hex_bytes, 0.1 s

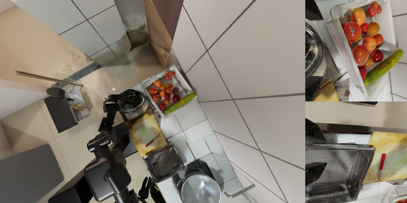R -42 1224 -686, 31 72 62, 71 -61 35, 42. L -153 1196 109, 81 58 6, 9 -2 -100, 103. Camera 1339, 0 100 6, 100 0 0

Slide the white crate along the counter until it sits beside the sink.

80080080080080080097586379284F84C7E97CE639
